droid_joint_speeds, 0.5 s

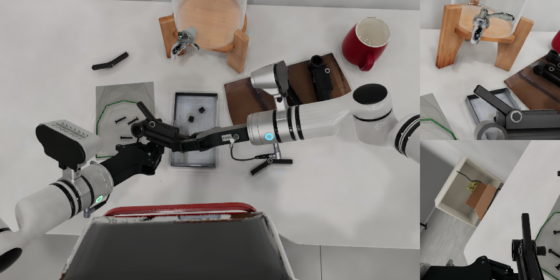R joints 39 97 -146 -50 154 53 -61, 302 34 132, -2 90 -43, 51 -36 -78, 30. L joints 5 -92 136 112 -27 -28 -22, 298 88 113, 54 -53 -65, -47 -83 29, 13. Camera 105 -15 796, 29 0 -96, -1 -100 0

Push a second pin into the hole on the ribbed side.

[0.00, 0.00, 0.00, 0.00, 0.00, 0.00, 0.00, 1.00, 0.06, 0.01, 0.04, -0.02, 0.02, 0.07, 0.03, 0.82]
